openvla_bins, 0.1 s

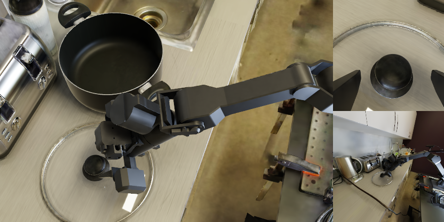R -133 98 812, -73 41 54, -18 -89 43, 70. Camera 830, 0 -51 -86

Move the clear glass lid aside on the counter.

126 130 131 128 128 128 203
